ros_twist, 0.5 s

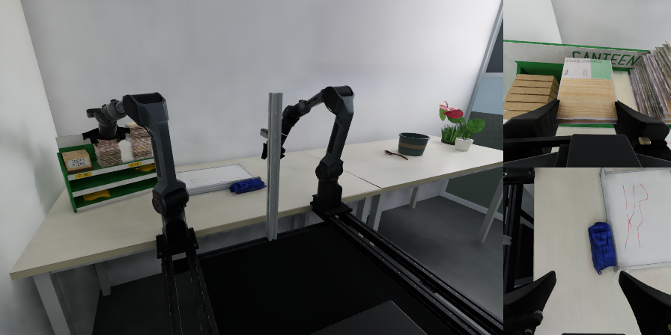R 238 -149 154, 3 45 -89, 100 -8 0, 99. L 422 503 248, 70 24 -67, 32 -95 0, 69. Camera -714 328 519, 86 -36 -36, -38 -93 1

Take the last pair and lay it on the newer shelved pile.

right_twist: {linear: {x: 0.000, y: 0.000, z: 0.000}, angular: {x: 0.00, y: 0.00, z: 0.00}}
right_gripper: {position: 0.100}
left_twist: {linear: {x: 0.000, y: 0.000, z: 0.000}, angular: {x: 0.00, y: -0.02, z: 0.00}}
left_gripper: {position: 0.088}
